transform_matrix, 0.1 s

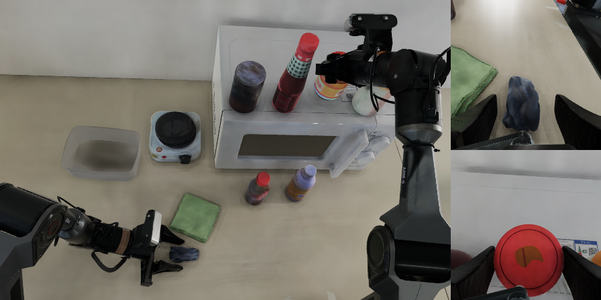R 473 -319 370, 69 5 -72, 6 -100 -1, 68. L 181 16 28, -13 -86 -50, -98 5 17, 58. Camera 0 -4 881, 48 -11 -87, -5 -99 10
right matrix: 0.724 0.062 0.687 0.473 0.039 -0.998 0.048 -0.319 0.689 -0.008 -0.725 0.370; gripper: 0.068
left matrix: 0.120 -0.984 -0.132 0.181 -0.512 0.052 -0.857 0.016 0.850 0.171 -0.498 0.028; gripper: 0.058

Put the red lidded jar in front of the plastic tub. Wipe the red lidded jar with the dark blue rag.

right gripper: 0.028
left matrix: 0.120 -0.984 -0.132 0.184 -0.524 0.050 -0.850 0.016 0.843 0.171 -0.510 0.023
